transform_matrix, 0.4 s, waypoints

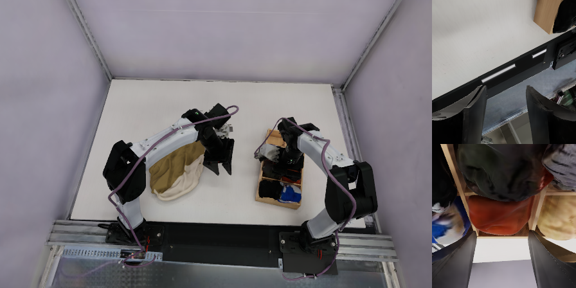R 245 -266 75, -3 -2 -100, 98 -19 -3, 56. L 213 -2 144, -8 -43 -90, -13 -89 44, 41. Camera -168 7 973, 50 3 -87, 5 -100 0
right matrix: 0.190 0.981 -0.029 0.245 0.982 -0.190 -0.016 -0.266 -0.021 -0.025 -0.999 0.075; gripper: 0.056
left matrix: 0.988 -0.133 -0.083 0.213 -0.156 -0.887 -0.434 -0.002 -0.016 0.441 -0.897 0.144; gripper: 0.041

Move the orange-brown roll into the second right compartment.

right matrix: 0.187 0.982 -0.026 0.230 0.982 -0.187 -0.010 -0.320 -0.014 -0.023 -1.000 0.151; gripper: 0.057
left matrix: 0.988 -0.133 -0.083 0.213 -0.156 -0.887 -0.434 -0.002 -0.016 0.441 -0.897 0.145; gripper: 0.040
